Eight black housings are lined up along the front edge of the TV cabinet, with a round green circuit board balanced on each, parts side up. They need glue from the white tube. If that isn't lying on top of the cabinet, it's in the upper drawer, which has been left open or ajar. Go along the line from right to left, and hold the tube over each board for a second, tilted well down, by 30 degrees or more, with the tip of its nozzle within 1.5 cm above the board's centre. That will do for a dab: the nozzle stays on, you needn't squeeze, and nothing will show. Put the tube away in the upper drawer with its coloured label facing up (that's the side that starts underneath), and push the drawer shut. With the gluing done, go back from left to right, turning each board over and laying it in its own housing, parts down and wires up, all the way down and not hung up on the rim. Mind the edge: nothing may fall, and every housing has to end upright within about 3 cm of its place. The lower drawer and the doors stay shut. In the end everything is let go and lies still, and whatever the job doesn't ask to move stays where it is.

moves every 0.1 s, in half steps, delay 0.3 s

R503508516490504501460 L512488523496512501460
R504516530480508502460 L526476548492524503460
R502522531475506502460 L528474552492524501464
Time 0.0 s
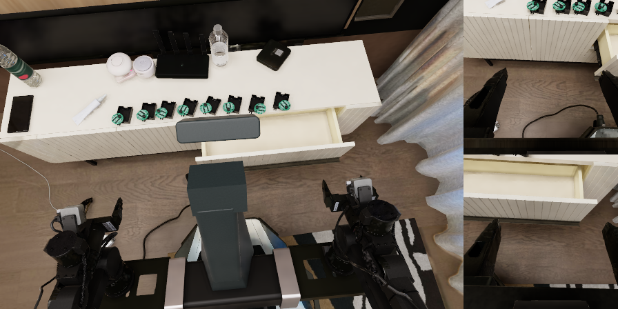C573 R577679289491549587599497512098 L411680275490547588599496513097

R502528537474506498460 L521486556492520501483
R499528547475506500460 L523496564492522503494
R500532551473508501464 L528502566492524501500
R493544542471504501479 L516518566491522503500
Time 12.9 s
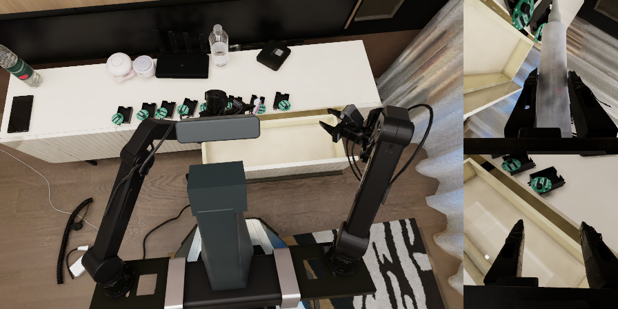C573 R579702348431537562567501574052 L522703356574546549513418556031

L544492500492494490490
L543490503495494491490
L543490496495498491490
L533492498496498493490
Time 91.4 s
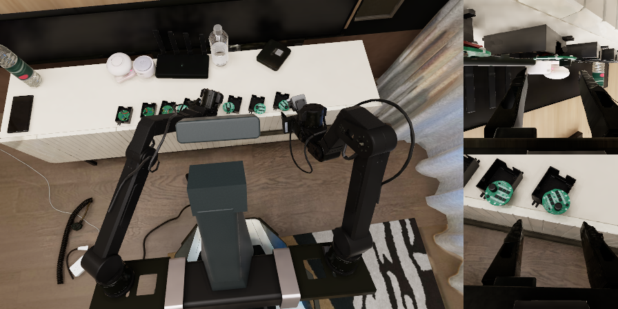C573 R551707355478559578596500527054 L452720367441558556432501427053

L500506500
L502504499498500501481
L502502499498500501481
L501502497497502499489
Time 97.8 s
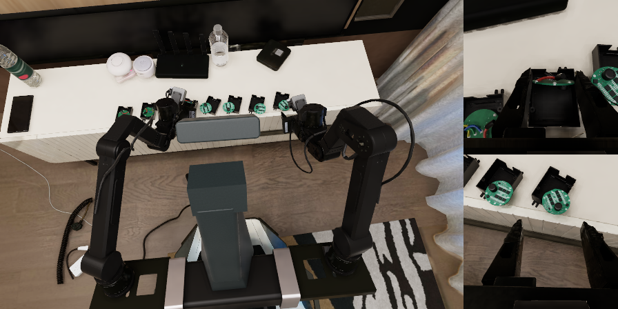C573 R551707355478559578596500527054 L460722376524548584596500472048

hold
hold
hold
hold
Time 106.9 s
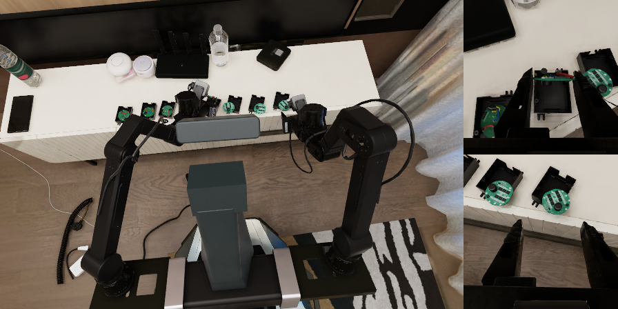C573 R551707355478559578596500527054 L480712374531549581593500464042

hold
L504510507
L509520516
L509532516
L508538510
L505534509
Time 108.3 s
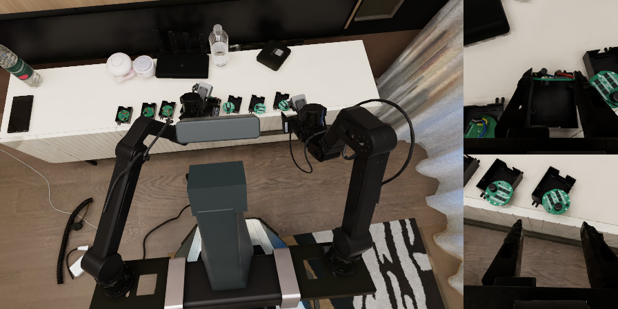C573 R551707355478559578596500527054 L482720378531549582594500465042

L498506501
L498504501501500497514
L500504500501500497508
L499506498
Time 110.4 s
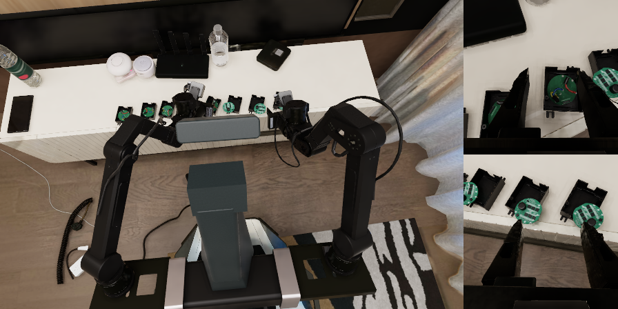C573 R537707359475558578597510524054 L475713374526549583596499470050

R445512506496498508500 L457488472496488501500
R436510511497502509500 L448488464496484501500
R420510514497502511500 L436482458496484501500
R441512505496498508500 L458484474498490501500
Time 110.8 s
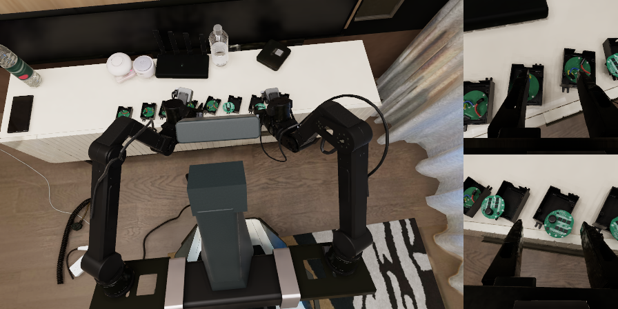C573 R525708362472557577596517522054 L466711367518551584598499479050

R447514505496498508500 L457486472497488503500
R442512509497502509500 L448486464496484501500
R428512511497502511500 L435484456496482501500
R446512503496498508500 L455486473498490501500
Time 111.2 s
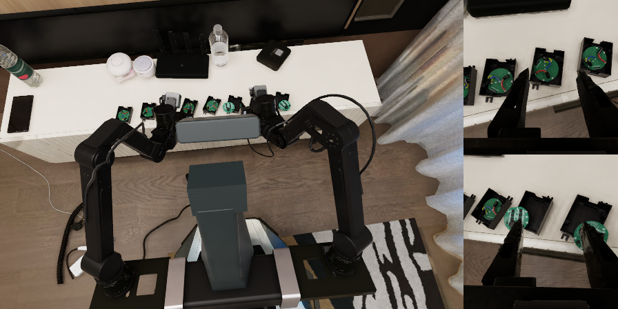C573 R514708364469556577595524521054 L457709361510553584599499488050

R458514501496498506500 L457488472498490501500
R461510504497500505500 L449486466496486501500
R456508506497500505500 L443484462496484501500
R468510500483516533500 L452482469498486501500
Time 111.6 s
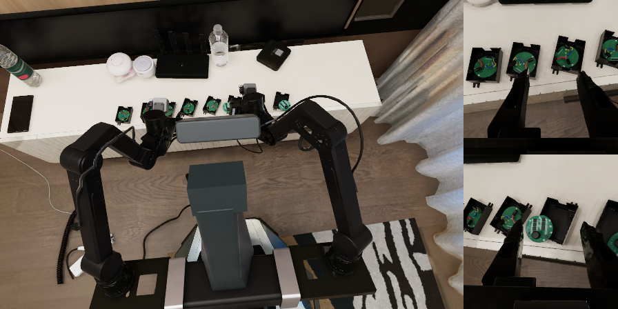C573 R505709367467555577593530519054 L447706354503555583600499497050

R484510497471528554500 L460488473499490503500
R497508497472526549500 L468490479499492503500
R502504499483514527500 L479494488
R505502503474526542500 L492496494
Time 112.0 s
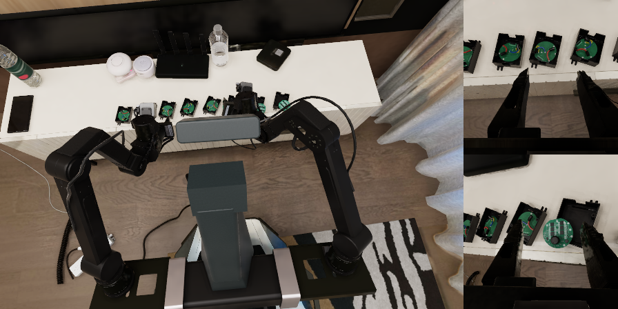C573 R499710367464554576588547508054 L438704348495557582600499506050

R503502501458542571500
R504498505452550577500
R506496506449550576500
R506496504447550574500
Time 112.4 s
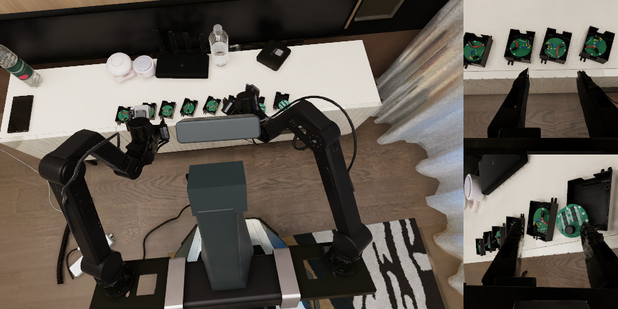C573 R498711366458556571565573480054 L435703346493557582600500509050

R506496504444550573500
R506496506443550571500
R506496506441550570500
R506498506440552566500
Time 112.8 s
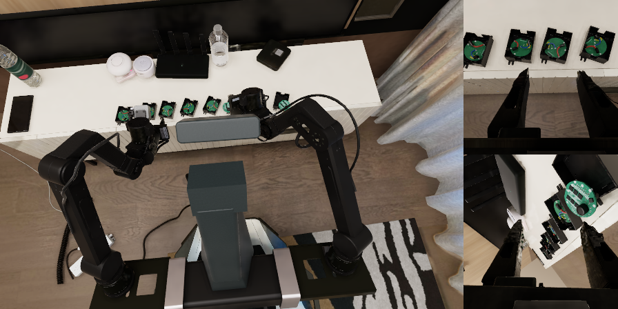C573 R497712366452558565503576435054 L435703346492557582600500509050

R506498506437552565500
R502506506461532542500
R504514507484512516500
R502520506492506507500
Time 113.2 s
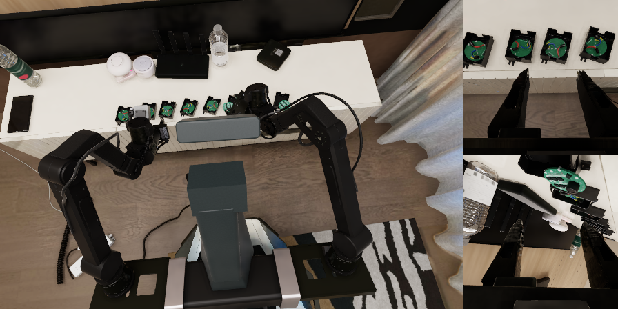C573 R497711366445559559445527421054 L435703346492557582600500509050

R501518502495502504500
R501520502495502504500
R501520502492504507500
R501522504492504507500
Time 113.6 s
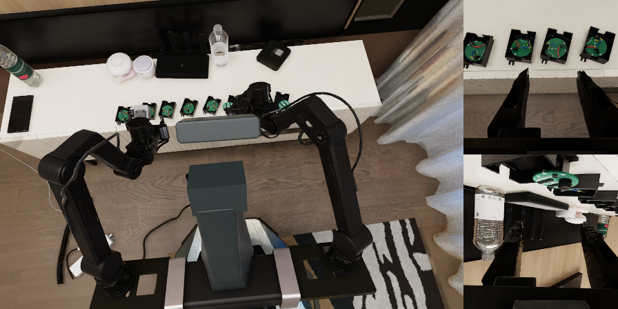C573 R497712367442559557434508425054 L434703346492557582600500509050

R501522504493504504500
R501514502
R501508502
R501504502
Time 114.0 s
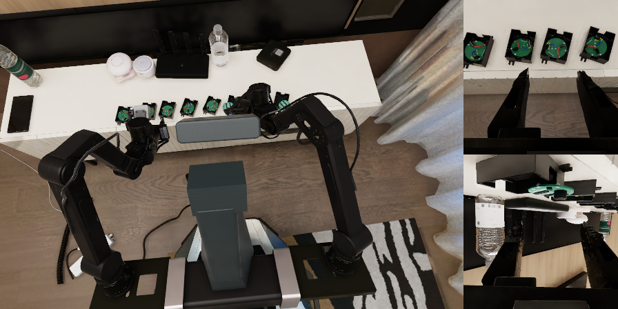C573 R497715367441559555433501426054 L434703346492557582600500509050

R501504502
R503504501
R503504501
R503504501
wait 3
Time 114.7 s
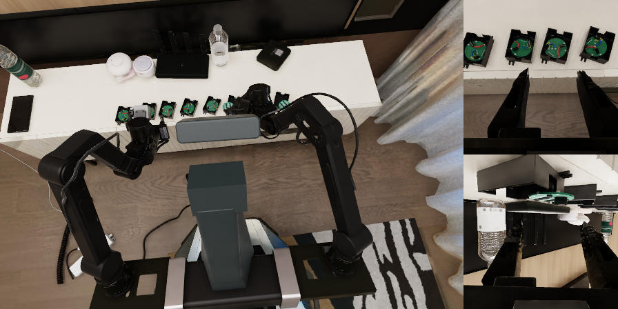C573 R497716367441559555432500427054 L434703346492557582600500509050

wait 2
R495514504
R492530507
R490542508
R491548505
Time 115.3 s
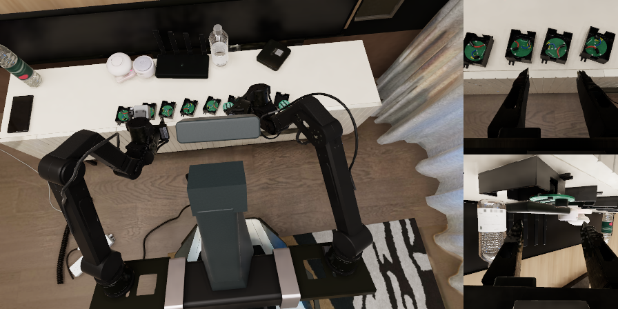C573 R497717367441559555432500427054 L434703346492557582600500509050

R493540504
R495530504
R496516501
R498508501
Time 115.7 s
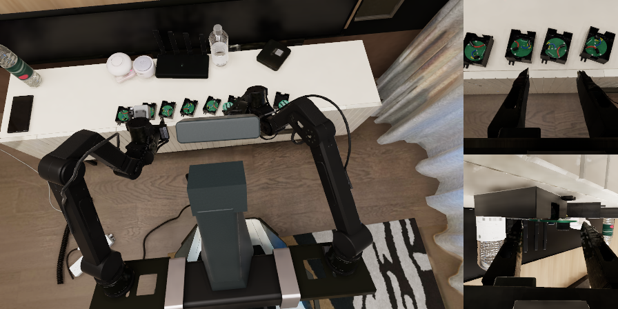C573 R495722369441559555432500427054 L434703346492557582600500509050

R498502501500500500481
R498500501500500500481
R500500500500500500489
R499500498500500500494
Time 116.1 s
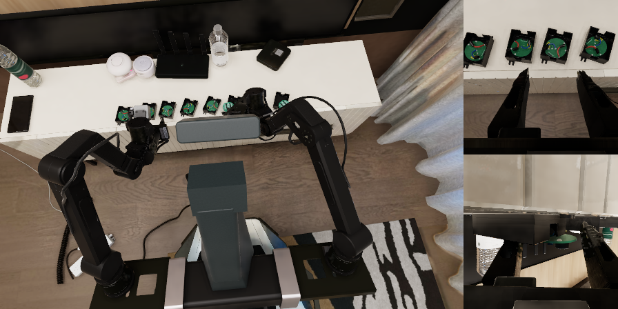C573 R495725369441560555432500427050 L434703346492557582600500509050

R499500498500500500494
R500500500500500500494
R500480500500500500504
R500464500
R504452507508512493500
R510446518518524486500
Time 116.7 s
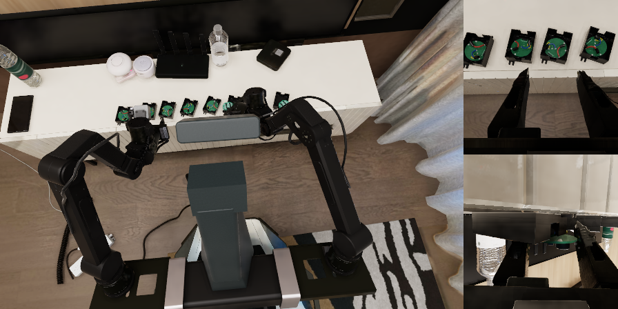C573 R495725369441559555432500427042 L434703346492557582600500509050

R504454511520524483500
R499464509520524483500
R501472508518524484500
R501474508518524484500
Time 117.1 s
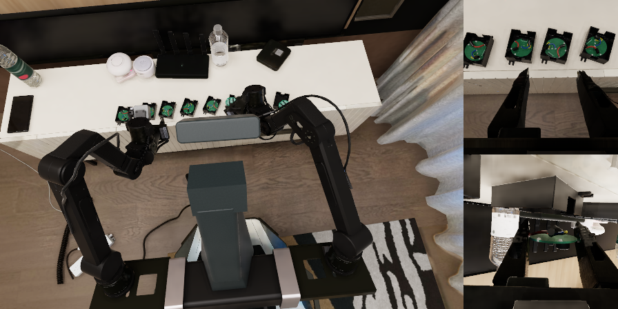C573 R498720372453560565424510436042 L434703346492557582600500509050

R501476508517524482500
R501480508517526482500
R494490502518496454500
R488498496515468424500
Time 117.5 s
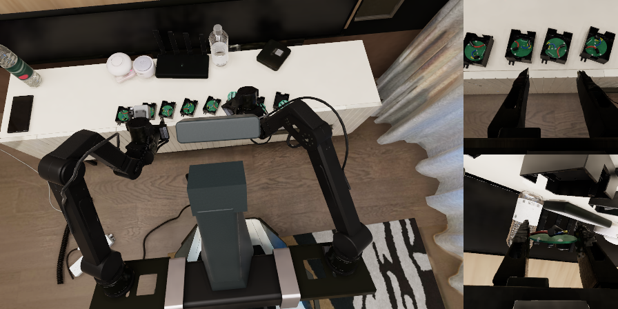C573 R501714375476556579416528454042 L434703346492557582600500509050

R492502494511460412500
R492500494509460413500
R492502496505460412500
R490502495503460413500
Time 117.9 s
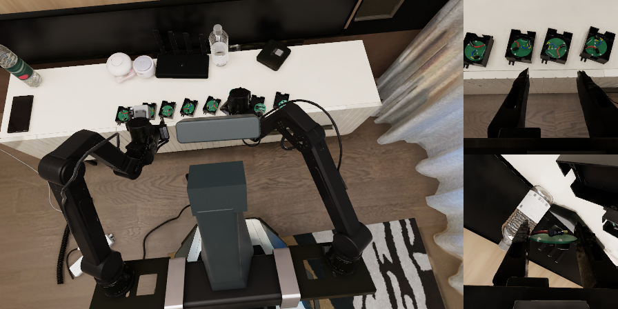C573 R502712376491551586439565455042 L434703346492557582600500509050

R491500497503462413500
R492502494500462411500
R492504494496462411500
R492504494494462411500
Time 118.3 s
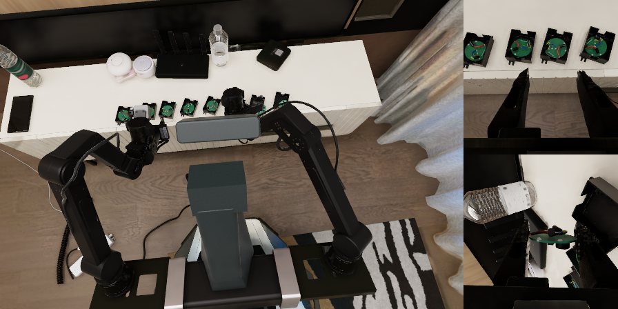C573 R502712377500550587506586450042 L434703346492557582600500509050

R492502494491462410500
R492502494490462411500
R490502495486462412500
R492502496486462412500
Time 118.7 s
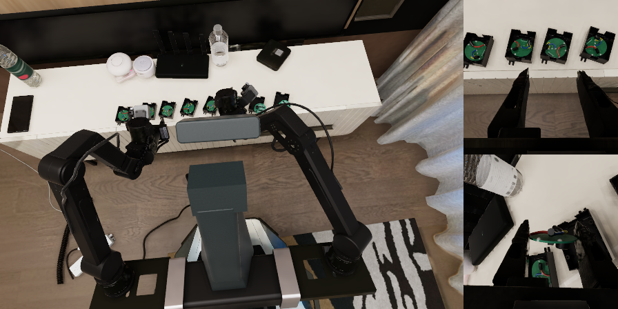C573 R503712377510549587570559459042 L434703346492557582600500509050

R492502496492478450500
R492504494496494489500
R494502496
R495498497
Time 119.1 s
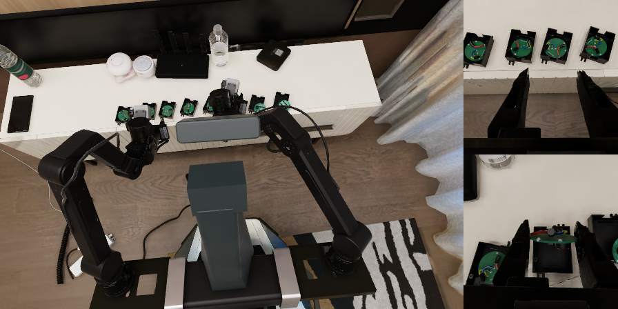C573 R502712377517548586598503479042 L434703346492557582600500509050

R495498497
R495498497
R495498497
hold
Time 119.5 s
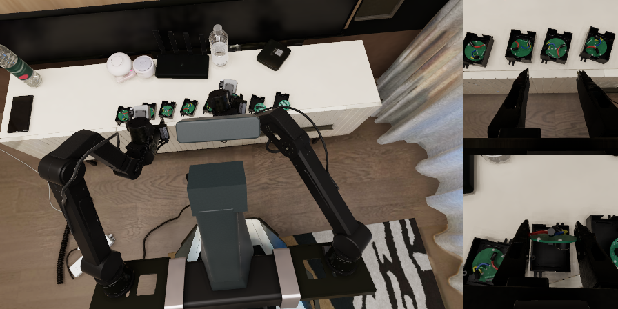C573 R502712376518549585598500480042 L434703346492557582600500509050

hold
hold
hold
R504510507
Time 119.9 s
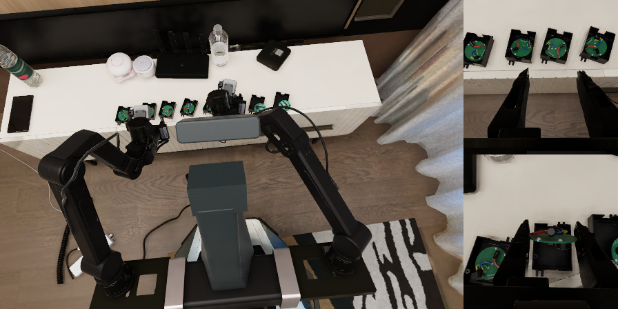C573 R501712376517549585598500480042 L434703346492557582600500509050

R509522514502502499500
R512534517
R514540516
R513536515
R509530510
R506524504
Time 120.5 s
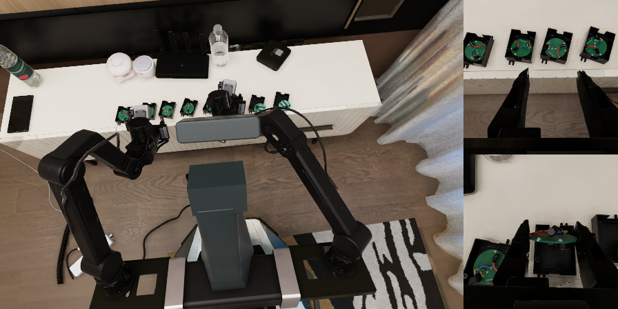C573 R502715378517548586598501480042 L434703346492557582600500509050

R505522503
R505520503
R506520504
R506520504
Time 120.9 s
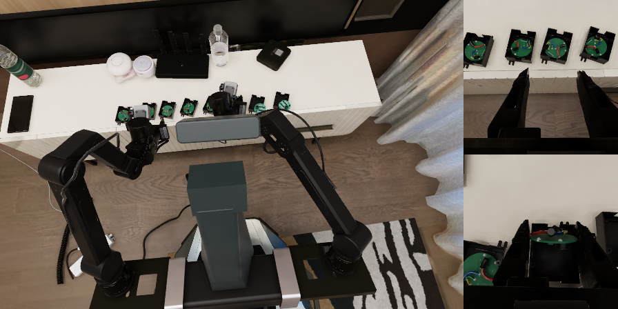C573 R502719379518549586598500480042 L434703346492557582600500509050

R506516504
R507510502
R505504503
R506502504500502500514
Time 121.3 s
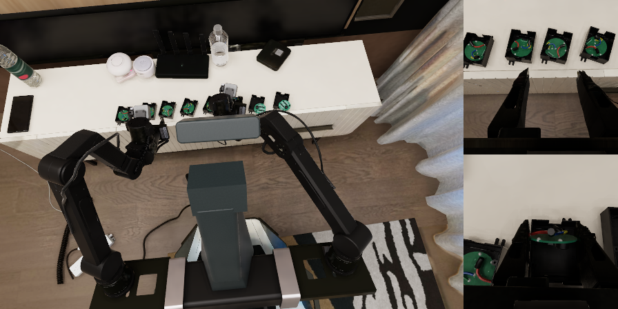C573 R502722379518549586598500480042 L434703346492557582600500509050

R506502504500502500508
R506502504
R504504501
R504504501
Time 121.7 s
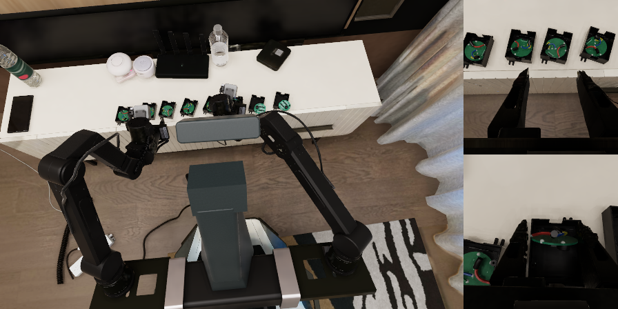C573 R502723379518548586598500479048 L434703346492557582600500509050

hold
hold
hold
hold
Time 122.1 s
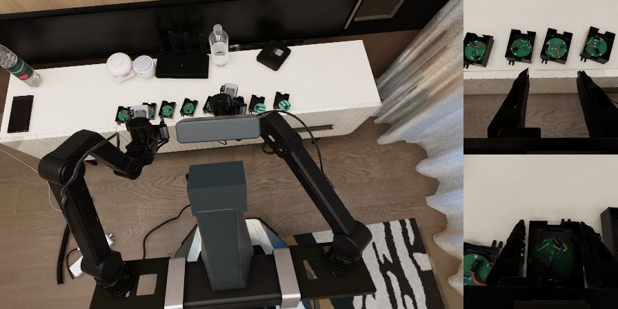C573 R503723379518548586598500479050 L434703346492557582600500509050

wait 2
R500484500
R500470500
R515458489497496492500
R532446481496494487500
R549450469492492482500
R558454466491490478500
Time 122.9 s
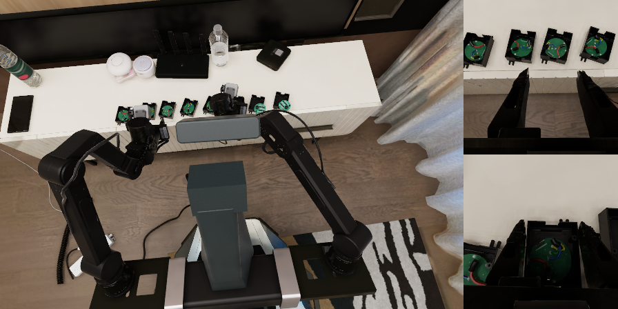C573 R504722379519549585598498480050 L434703346492557582600500509050

R541466478495494485500
R541470478496494487500
R545474477493494485500
R545478477493494485500
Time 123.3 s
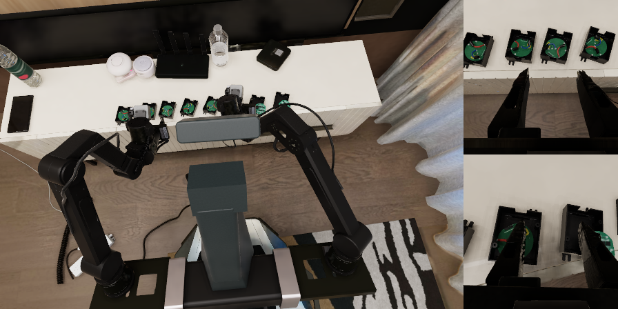C573 R512717372520552583598483487050 L434703346492557582600500509050

R537476484496496487500
R530478484496496489500
R527482487497496491500
R520484491
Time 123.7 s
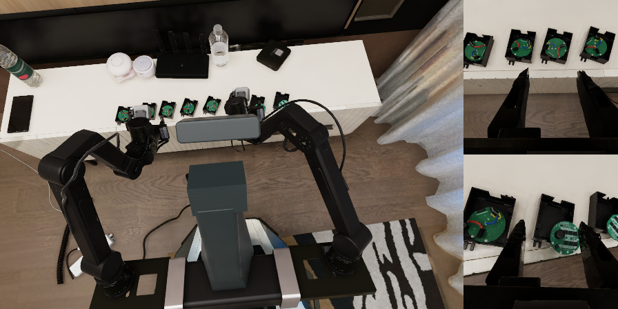C573 R519714368522554581596472492050 L434703346492557582600500509050

R512488498487484466500
R504490501474468435500
R499492503470462428500
R496494501468460428500
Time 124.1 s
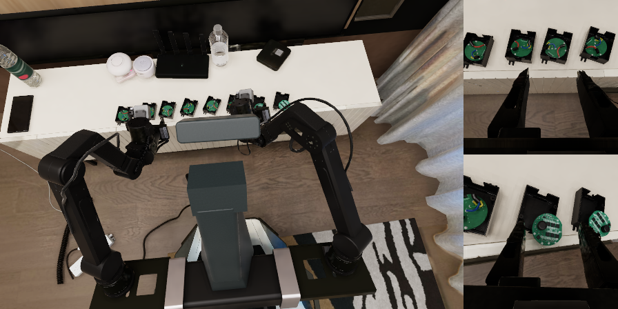C573 R523713365524555580593462498050 L434703346492557582600500509050

R496498499462458430500
R492500496460458431500
R491498499459456433500
R491498499458456436500
